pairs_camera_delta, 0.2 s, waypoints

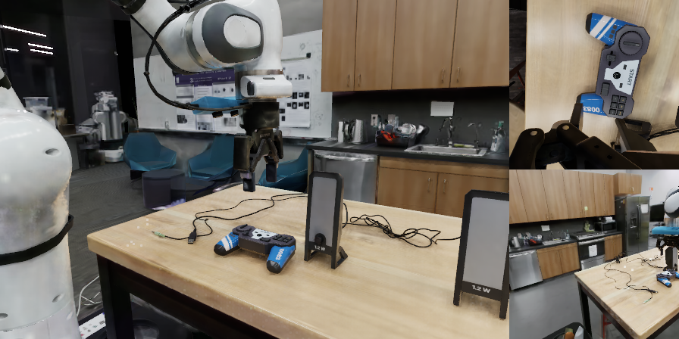R 12 34 657, 2 98 18, 49 -17 86, 84. Camera 305, -3 -98 -20

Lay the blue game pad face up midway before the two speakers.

position x=-6 y=+36 z=+11 rotation rx=+1.2 ry=+7.8 rz=+1.0
